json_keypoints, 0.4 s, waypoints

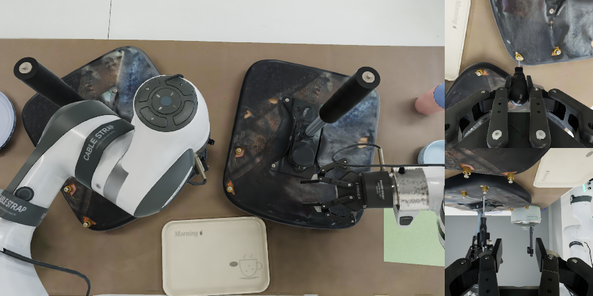R 450 -181 238, -7 91 -42, -100 -7 1, 45. L 548 73 229, 0 0 -100, 91 42 0, 26. Camera 450 15 874, 15 -1 -99, 1 -100 1
{"right": {"points": [457.5, -289.9, 288.1, 482.1, -178.8, 237.8, 416.9, -183.4, 238.2]}, "left": {"points": [548.3, 73.4, 348.7, 569.3, 82.9, 228.7, 527.6, 63.6, 228.6]}}

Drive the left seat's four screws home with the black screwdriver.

{"right": {"points": [457.3, -289.8, 287.9, 481.8, -178.8, 237.5, 416.7, -183.4, 238.0]}, "left": {"points": [547.1, 74.0, 349.1, 555.8, 78.3, 229.1, 537.6, 70.0, 229.1]}}
